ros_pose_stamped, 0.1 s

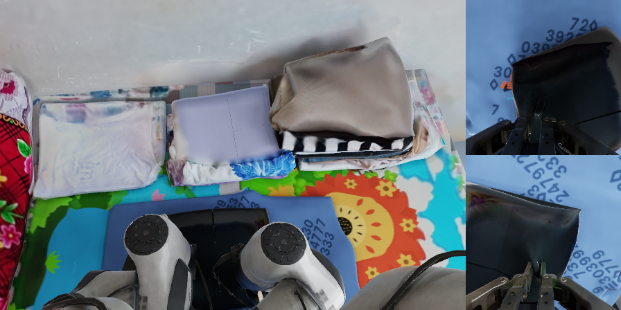R 382 48 103, 9 14 -99, -92 -36 -14, 16. L 389 169 101, 7 -10 -99, 95 -29 9, 15. Camera 120 83 1106, 51 -2 -86, -5 -100 0
right_pose: {position: {x: 0.3823, y: 0.0479, z: 0.1027}, orientation: {x: -0.826, y: 0.557, z: 0.004, w: 0.085}}
right_gripper: {position: 0.0161}
left_pose: {position: {x: 0.3890, y: 0.1686, z: 0.1009}, orientation: {x: 0.805, y: 0.591, z: -0.003, w: 0.061}}
left_gripper: {position: 0.0149}

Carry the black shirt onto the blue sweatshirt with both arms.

right_pose: {position: {x: 0.3816, y: 0.0463, z: 0.0862}, orientation: {x: -0.833, y: 0.547, z: -0.001, w: 0.078}}
right_gripper: {position: 0.0000}
left_pose: {position: {x: 0.3885, y: 0.1646, z: 0.0872}, orientation: {x: 0.811, y: 0.581, z: -0.004, w: 0.065}}
left_gripper: {position: 0.0001}
